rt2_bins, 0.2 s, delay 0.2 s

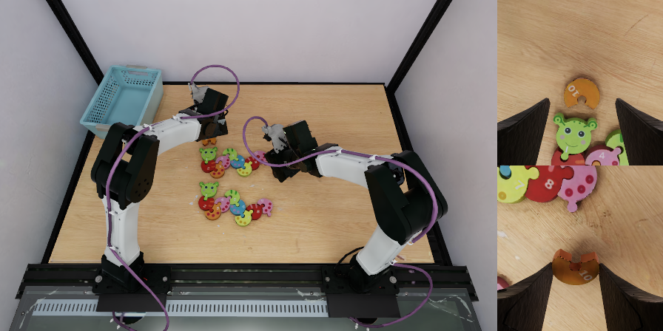R 335 -108 43, 45 39 -80, 65 -76 0, 49. L 472 136 65, 69 18 -71, 25 -97 0, 73. Camera -119 -3 849, 50 0 -86, 0 -100 0

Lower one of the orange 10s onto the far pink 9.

0 130 130 125 129 128 128 150 128 128 128 128 128 128 47
